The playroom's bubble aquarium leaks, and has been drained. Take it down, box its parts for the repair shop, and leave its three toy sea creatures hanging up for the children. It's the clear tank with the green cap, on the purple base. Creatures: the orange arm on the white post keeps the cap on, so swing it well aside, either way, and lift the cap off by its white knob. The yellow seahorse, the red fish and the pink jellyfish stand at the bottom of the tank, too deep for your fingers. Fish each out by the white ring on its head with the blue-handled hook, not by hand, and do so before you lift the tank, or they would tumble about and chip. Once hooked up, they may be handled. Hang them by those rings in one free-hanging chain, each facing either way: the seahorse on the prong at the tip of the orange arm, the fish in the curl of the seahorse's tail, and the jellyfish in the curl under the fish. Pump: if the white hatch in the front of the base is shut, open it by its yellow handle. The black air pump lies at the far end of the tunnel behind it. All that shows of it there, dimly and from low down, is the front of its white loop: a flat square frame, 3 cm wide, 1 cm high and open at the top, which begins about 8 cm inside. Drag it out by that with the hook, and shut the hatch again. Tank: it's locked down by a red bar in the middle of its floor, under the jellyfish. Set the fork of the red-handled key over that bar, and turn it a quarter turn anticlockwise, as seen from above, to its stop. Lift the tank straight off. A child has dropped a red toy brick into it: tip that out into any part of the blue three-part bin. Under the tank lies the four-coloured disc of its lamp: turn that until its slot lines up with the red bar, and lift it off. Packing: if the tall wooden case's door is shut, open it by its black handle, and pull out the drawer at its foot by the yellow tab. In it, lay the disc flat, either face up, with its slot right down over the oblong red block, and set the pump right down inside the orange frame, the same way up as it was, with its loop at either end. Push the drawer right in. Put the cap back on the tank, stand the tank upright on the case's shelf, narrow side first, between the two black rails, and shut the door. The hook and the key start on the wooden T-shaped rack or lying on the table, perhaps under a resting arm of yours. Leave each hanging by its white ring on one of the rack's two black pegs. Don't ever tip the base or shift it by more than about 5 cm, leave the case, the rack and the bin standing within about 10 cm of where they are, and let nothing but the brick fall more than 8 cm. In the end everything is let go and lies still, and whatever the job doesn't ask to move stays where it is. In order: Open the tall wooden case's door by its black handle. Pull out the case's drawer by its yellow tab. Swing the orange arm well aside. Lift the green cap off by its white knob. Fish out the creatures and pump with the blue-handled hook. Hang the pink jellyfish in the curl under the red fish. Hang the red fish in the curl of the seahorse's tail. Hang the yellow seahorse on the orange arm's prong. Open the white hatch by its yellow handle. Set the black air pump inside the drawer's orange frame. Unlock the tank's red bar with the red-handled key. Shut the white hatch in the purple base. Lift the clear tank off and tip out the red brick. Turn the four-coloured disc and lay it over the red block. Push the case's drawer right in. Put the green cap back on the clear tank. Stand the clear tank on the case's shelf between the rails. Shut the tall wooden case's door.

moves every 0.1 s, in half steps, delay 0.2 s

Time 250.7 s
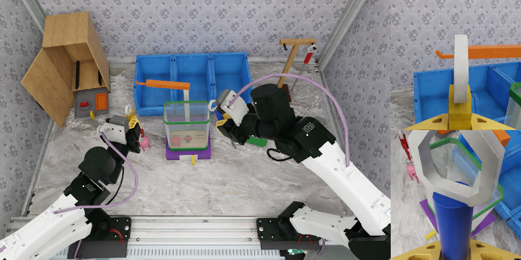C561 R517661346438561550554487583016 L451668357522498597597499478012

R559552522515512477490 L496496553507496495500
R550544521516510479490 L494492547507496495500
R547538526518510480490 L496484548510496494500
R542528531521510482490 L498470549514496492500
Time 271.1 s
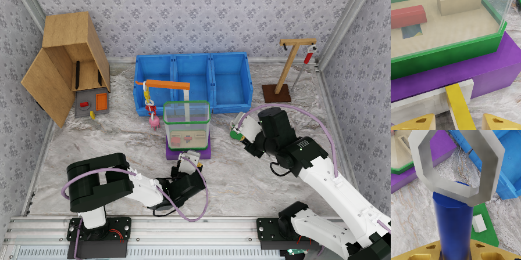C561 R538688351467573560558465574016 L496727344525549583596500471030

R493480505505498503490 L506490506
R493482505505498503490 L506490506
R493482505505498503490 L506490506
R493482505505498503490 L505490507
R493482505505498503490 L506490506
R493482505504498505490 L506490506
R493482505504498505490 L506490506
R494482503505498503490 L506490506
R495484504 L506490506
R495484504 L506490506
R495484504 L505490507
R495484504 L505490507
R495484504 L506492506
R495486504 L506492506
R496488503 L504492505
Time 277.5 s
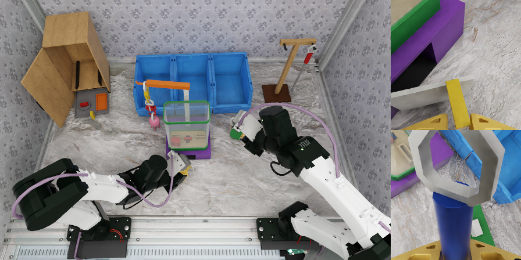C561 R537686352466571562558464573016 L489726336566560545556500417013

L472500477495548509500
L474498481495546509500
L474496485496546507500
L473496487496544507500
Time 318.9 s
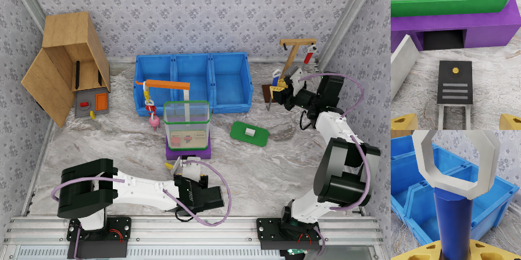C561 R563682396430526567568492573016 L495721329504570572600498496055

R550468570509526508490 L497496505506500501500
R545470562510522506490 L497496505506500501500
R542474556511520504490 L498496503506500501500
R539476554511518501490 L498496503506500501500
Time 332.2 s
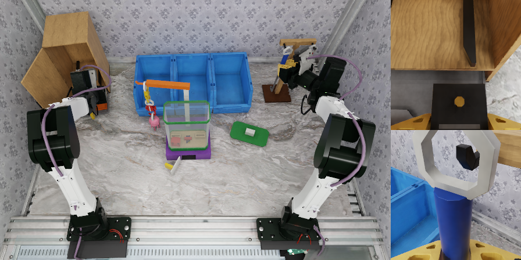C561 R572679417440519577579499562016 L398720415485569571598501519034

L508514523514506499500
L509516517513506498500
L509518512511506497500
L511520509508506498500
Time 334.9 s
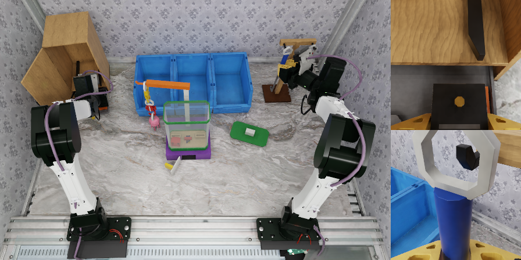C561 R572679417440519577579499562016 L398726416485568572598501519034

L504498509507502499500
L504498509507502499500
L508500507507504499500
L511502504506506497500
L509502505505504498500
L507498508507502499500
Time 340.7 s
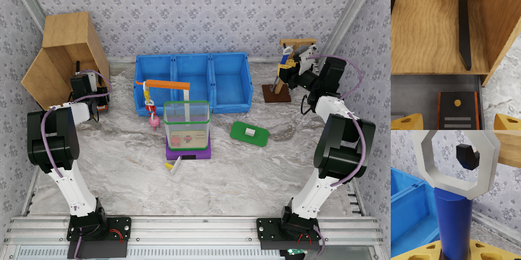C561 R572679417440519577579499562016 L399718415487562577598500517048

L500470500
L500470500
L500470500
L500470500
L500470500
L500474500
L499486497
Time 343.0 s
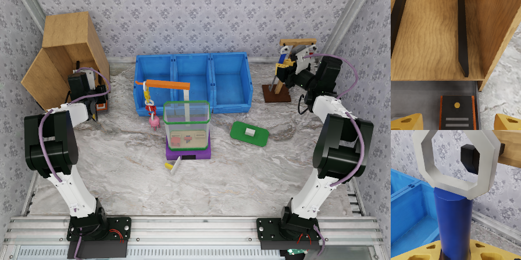C561 R571680418443521579581499559016 L400713414486559579598500517048

R512508520494522499490 L498504499
R512508520494524499490 L498504499
R513506519494522499490 L498506499
R512504511497514498490 L498504499
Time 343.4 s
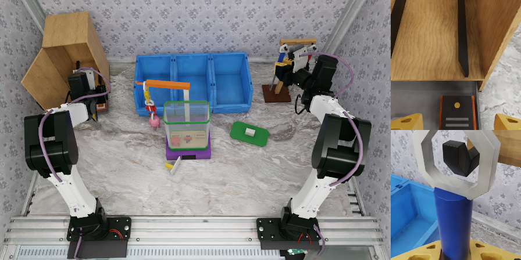C561 R571681421450523583586499552016 L400713414486559579598500517048

R513502505498508499490 L498504499
R512500502 L498506499
R512500502 L498504499
R510500503 L498504499
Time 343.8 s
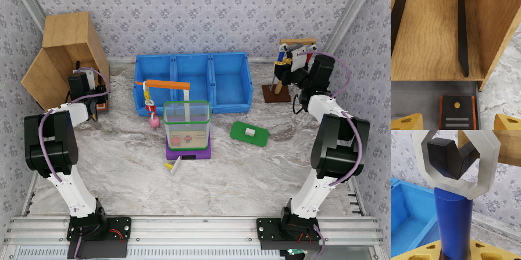C561 R571682422454524586588499547016 L400713414486559579598500517048

R510500503 L500506500
R510500503 L498506499
R512500502 L498506499
R511500504 L500506500
R508500502 L498506499
R505500503 L498504499
R508500502 L498504499
R508500502 L500504500
R508500502 L498506499
R508500502 L498504499
R508500502 L498506499
R508500502 L500506500
R508500502 L500504500
R506500501 L498504499
R505500503 L498504499
R503500502 L498506499
L500506500
L500506500
L498504499
R504510500496504500490 L498504499
R504520497493506501490 L498506499
R505526496490508501490 L498506499
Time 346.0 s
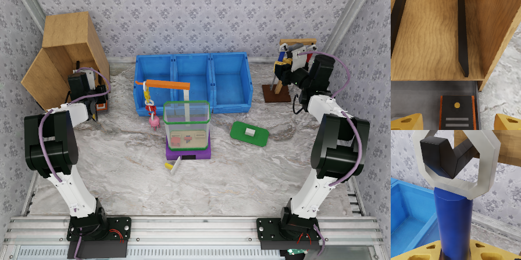C561 R572682422455524586588499547016 L400713414486559579598500517048

R503526495492506502490 L500506500
R504530493490506501490 L498504499
R502530492490504501490 L498504499
R499526493492504502490 L500504500
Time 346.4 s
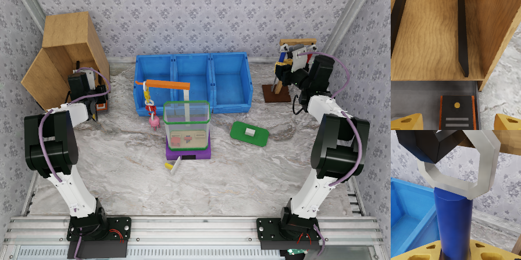C561 R573683422458526587590499544016 L400713414486559579598500517048

R497516494495500502490 L500504500
R496508495496498503490 L498506499
R497508496497498501521 L498504499
R497508496497498501521 L500504500
R497508496497498501517 L498506499
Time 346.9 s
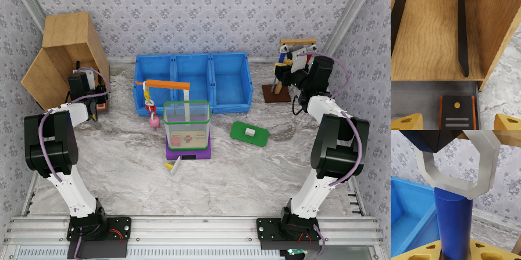C561 R573684422458526587590500544017 L400713414486559579598500517048

R497508496 L498504499
R497508496 L498504499
R497508496 L498504499
R497508496 L498506499
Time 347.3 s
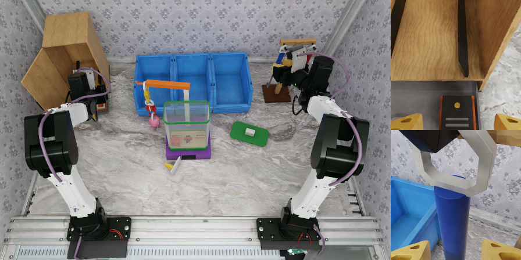C561 R573684422458526587590500544035 L400713414486559579598500517048

R497508496 L500506500
R497508496 L500504500
R497508496 L498504499
R495506497 L498504499
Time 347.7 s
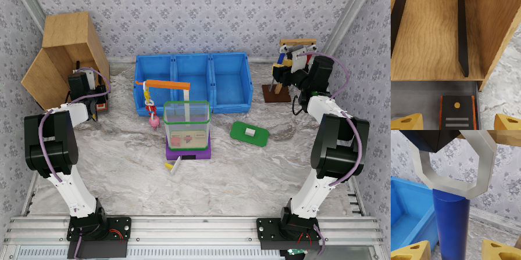C561 R573684422458527587590500544035 L400713414486559579598500517048

R495506497 L500504500
R497506498 L500504500
R499504497 L498504499
R499504497 L498504499
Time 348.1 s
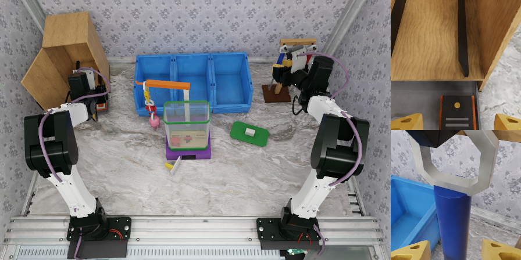C561 R573684422458527587590500544035 L400713414486559579598500517048

R497504498 L500504500
R497504498 L500504500
R497504498 L498506499
R498504499 L498504499
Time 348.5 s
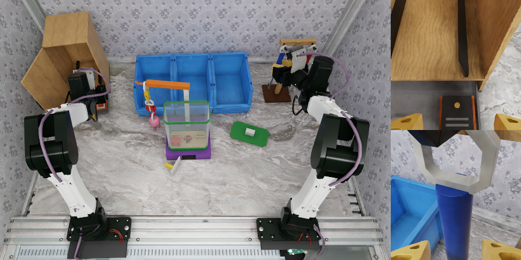C561 R572684422458527586590500544035 L400713414486559579598500517048

R498504499 L498504499
R499504497 L500504500
R499504497 L498504499
R498504499 L500504500
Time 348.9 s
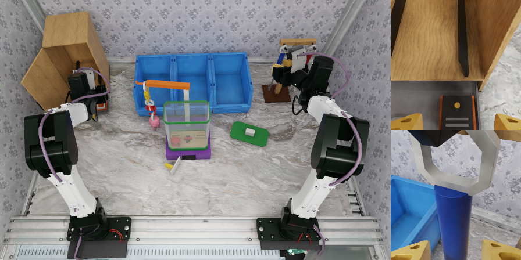C561 R572684422458527586590500544035 L400713414486559579598500517048

R498504499 L498506499
L500504500
L498504499
L498504499
L498504499
L498504499
L500504500
L500504500
L500506500
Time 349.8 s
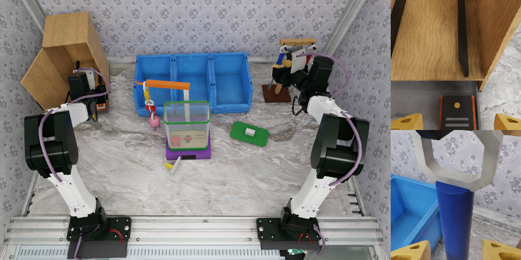C561 R572685422457527586590501544035 L400713414486559579598500517048

L500504500
R511502472497500501500 L498504499
R521504443492498502500 L500504500
R520498445495498502500 L500506500
R543454448504508497500 L498504499
R555424455514518496500 L498504499
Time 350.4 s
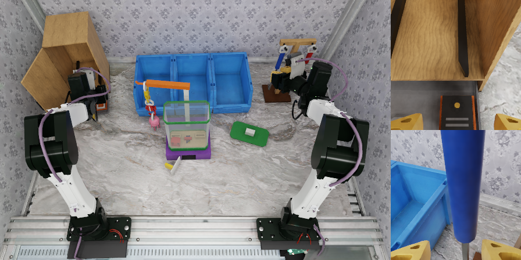C561 R573691417456533584589506545035 L400713414486559579598500517048

R553426459514520496500 L500504500
R560432474512534495500 L500504500
R568440493509546496500 L500504500
R576442499508556498500 L500504500
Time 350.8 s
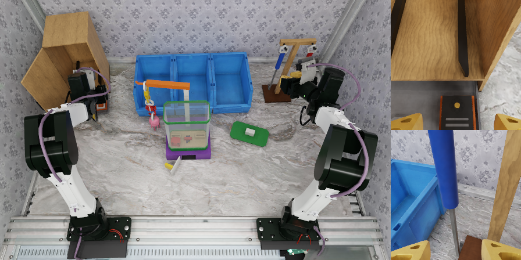C561 R580686411461531587592505539035 L400713414486559579598500517048

R581438499511558497500 L500504500
R570438498513550498500 L500504500
R565430498515550497500 L500504500
R565420498517550498500 L500504500
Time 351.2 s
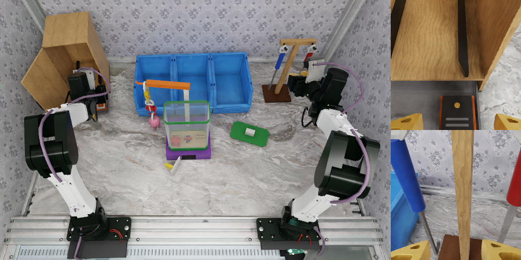C561 R587684410480532592598504520035 L400713414486559579599500517048

R556416499518544496500 L498504499
R545414498518536496500
R525422500519522495500
R509426505519510495500
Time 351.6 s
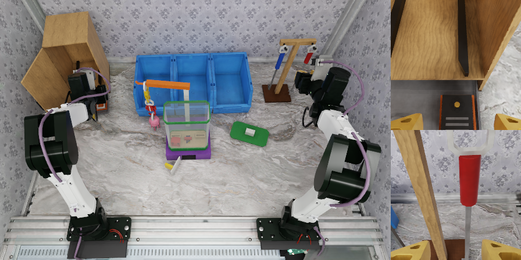C561 R595681410498532595600503501035 L400713414486559579598500517048

R503426504519506495500
R503426504519504495500
R504428505518504496500
R504426505519504495500
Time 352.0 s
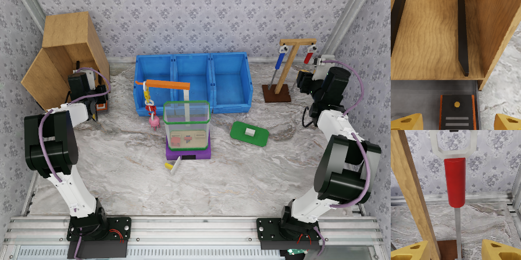C561 R597681410502532595600503498035 L400713414486559579599500517048

R504426505519506495500
R504426505519506495500
R504426505519506495500
R504426505519504495500
R504426505518504496500
R504426505519504495500
R504426505519506495500
R504426505519506495500
R504426505519506495500
R500500500500500500500
hold
hold
R502496501
R502496501
R500498500
R500500500500500500500
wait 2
R500494500
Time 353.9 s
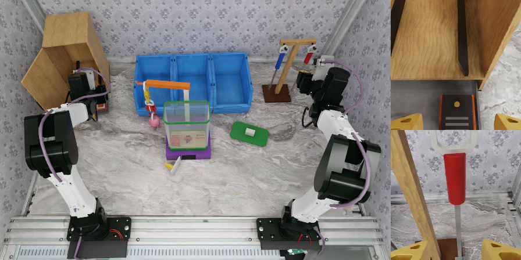C561 R596682410501533594600503498035 L400713414486559579599500517048

R500494500
R500494500
R500494500
R500494500
R500494500
R500494500
R500494500
R500494500
R500494500
R500494500
R502494501
R505470503508504498500
R510444506516508495500
R514420508522510494500
R516398509527512492500
R511384509532510493500
R507376508533510494500
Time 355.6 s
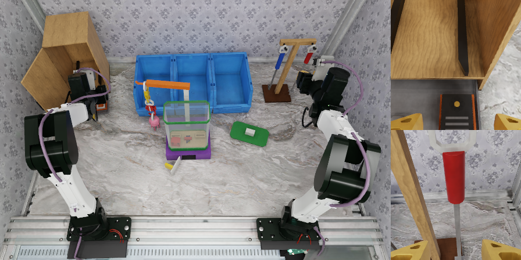C561 R597682410502533594600502497035 L400713414486560579599500517048

R503404506528506495500
R503430504520504497500
R503450502515502497500
R503458502513502498500
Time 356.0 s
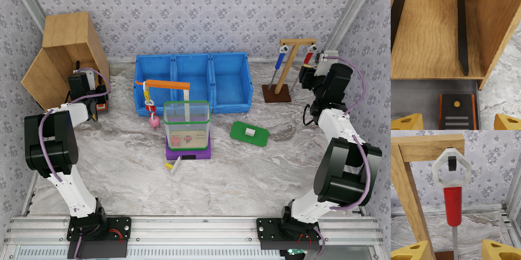C561 R597675411504527596600501495035 L400713414486560579599500517048

R502464501512502500500
R502470501510502499500
R500476500507500499500
R502476501507500499500
R502476501507500499500
R500476500507502499500
R502476501507502499500
R502476501507500499500
R502476501507500499500
R500476500507500499500
R500476500507500499500
R502476501507502499500
R502476501507502499500
R502476501507502499500
R502476501507500499500
R502476501507500499500
R500476500507500499500
R502470517510502499500
R503464536513502498500
R501464551514502499500
R501470560514502499500
R503480557512504500500
R506482551512506500500
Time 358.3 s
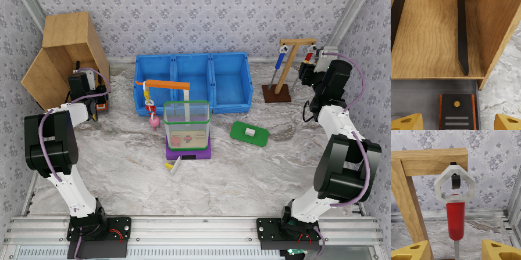C561 R597673415503526597600501496035 L400713414487560579599500517048

R507476541512506500500
R507472536513506498500
R508472534513504498500
R507474536512504500500
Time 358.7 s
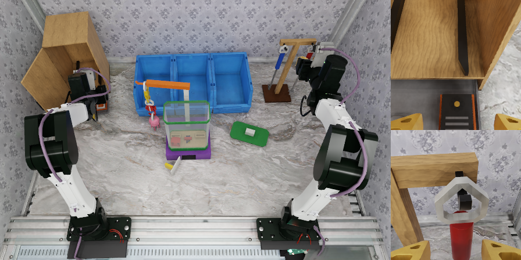C561 R596675420503526597600501497035 L400713414487560579599500517048

R506478531510504499500
R504484521507504499500
R505488512507502499500
R507494508504502500500
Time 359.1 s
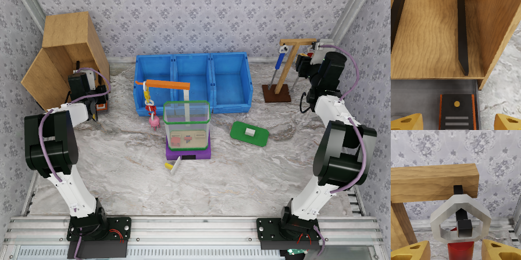C561 R596675423503525597600501497035 L400713414487560579599500517048

R505496507
R505496507
R508494507
R508494507
R508494507
R508496507
R508496507
R507494508
R505494507
R505494507
R505496507
R507494508
R505494507
R505496507
R509494509
R511492513506502501500
R509492509
R503494506504500500500
R502490505
R503490506
R503490506
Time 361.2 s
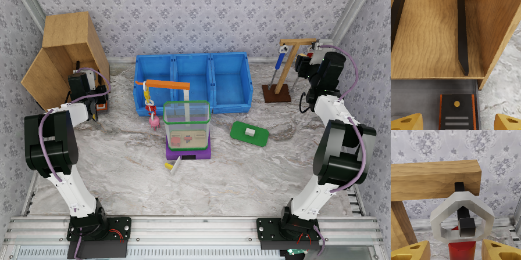C561 R596675424503525597600501497035 L400713414487560579599500517048

R503490506
R503490506
R503490506
R503490506
R503492506
R503494504
R503494504
R501492503
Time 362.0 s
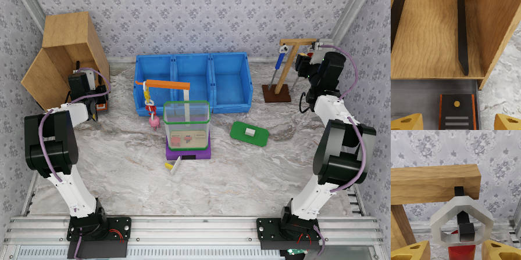C561 R596675424503524597600501497035 L400713414487560579599500517048

R501494503
R502494501
R502494501
R502494501
R502494501
R502494501
R502494501
R502496501
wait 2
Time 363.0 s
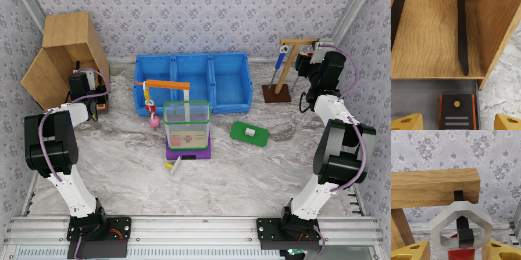C561 R596674424503523597600501497035 L400713414487560579599500517048

hold
R500500500498502499465
R500500500498502499465
R500500500498500499485
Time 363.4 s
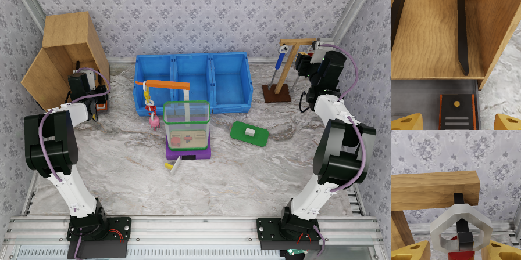C561 R596674425503523597600501496026 L400713414487560579599500517048

R498504499497500501485
R498504499497500501485
R498504499
R498504499
R498504499
hold
R498504499
R498504499
R501504498
R501504498
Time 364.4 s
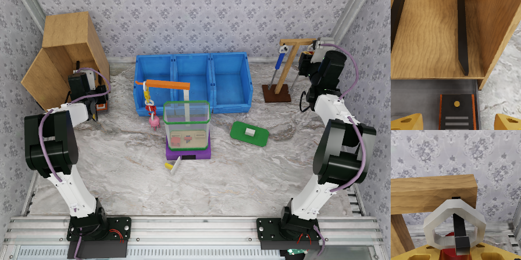C561 R597673425504523597600501496016 L400713414487560579599500517048

R501504498
R498504499
R498504499
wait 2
R499484502503494499490
R499464506508490498490
R497470505508492498490
R500490500504494497490
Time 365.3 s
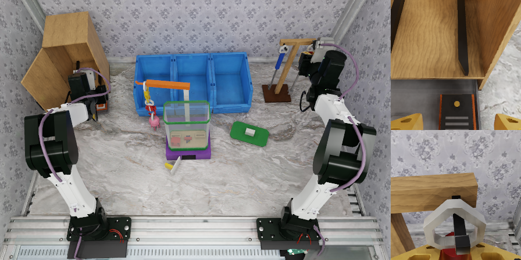C561 R596673425503523597600501497016 L400713414487560579599500517048

R503512495498498499490
R503512495
R503512495
R503512495
R503512495
R503512495
R502512497
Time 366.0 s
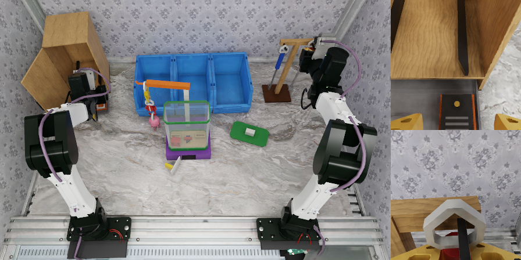C561 R596670426501521598600501498016 L400713414487560579599500517048

R502510497
R498504499
hold
hold
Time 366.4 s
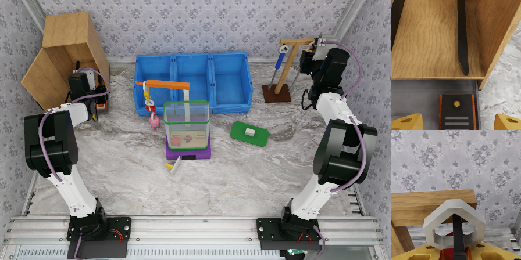C561 R597671425501521598600502499016 L400713414487560579599500517048

hold
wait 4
R498498495503488499490
R500496488504478497490
R502492485505470498490
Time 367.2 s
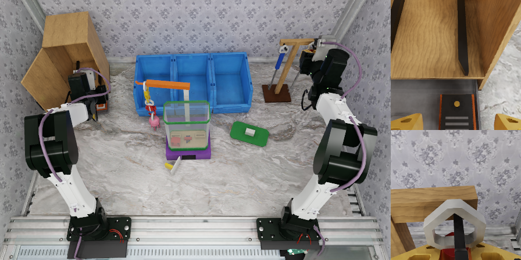C561 R596672425500522598600501499016 L400713414487560579599500517048

R498486483506466497490
R487482481508464498490
R481482480508462498490
R486484476507464499490
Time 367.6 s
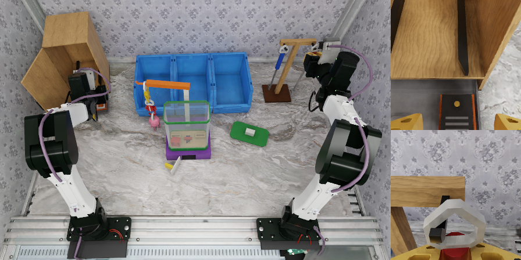C561 R598672422489521597599501511016 L400713414487560579599500517048

R490484474507466499490
R487486479507472499490
R483486481506474501490
R485486482506476501490
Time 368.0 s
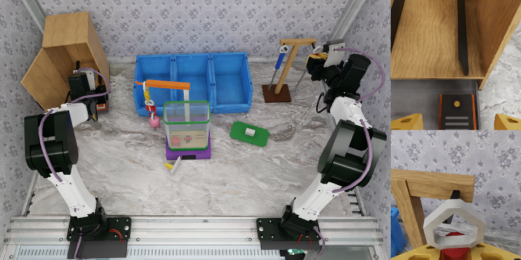C561 R598671419474518595596501526016 L400713414487560579599500517048

R490488481506478501490
R492488482505480498490
R491492491503488499490
R489494499502494501490
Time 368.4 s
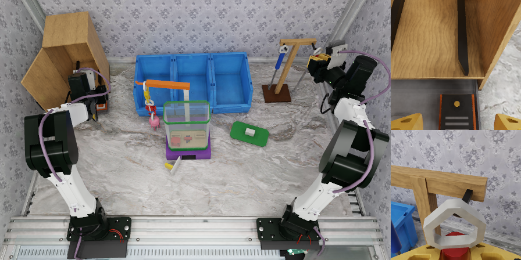C561 R597669416464516592593501536016 L400713414487560579599500517048

R492496502
R493496501
R493496501
R493496501
